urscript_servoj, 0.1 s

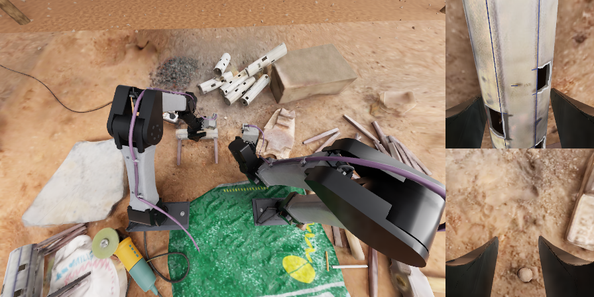R joints 42 95 20 30 39 31, 285 -113 103, 83 -11 -54, -12 -99 2, 44. L joints -12 138 90 -44 21 79, 392 125 21, -11 -35 -93, -99 3 11, 66. Camera 57 3 671, 36 -3 -93, -4 -100 1
servoj([0.7275, 1.6541, 0.3498, 0.5318, 0.6841, 0.5340]) # right
rq_move(125) # right
servoj([-0.2087, 2.4138, 1.5654, -0.7612, 0.3750, 1.3730]) # left
rq_move(61) # left

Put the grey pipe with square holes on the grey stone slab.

servoj([0.7273, 1.6540, 0.3497, 0.5337, 0.6841, 0.5340]) # right
rq_move(123) # right
servoj([-0.2072, 2.4187, 1.5746, -0.7726, 0.3800, 1.3748]) # left
rq_move(181) # left
